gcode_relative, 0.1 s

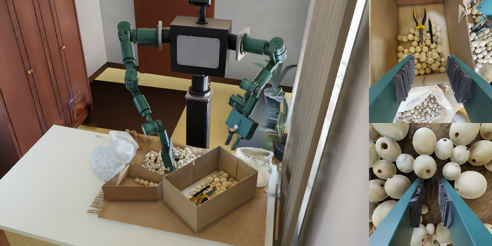R 446 -37 17, 2 22 -97, 97 22 7, 19. L 465 265 263, 34 -32 -88, -68 -73 1, 40. Camera 1853 384 1335, -80 -20 -56, -24 97 0

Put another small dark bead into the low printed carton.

T1 G91 G1 X-1.0 Y1.8 Z-0.5 A0.0 B0.0 C0.0 S18.6
T2 G91 G1 X0.0 Y0.0 Z0.0 A0.0 B0.0 C0.0 S40.2
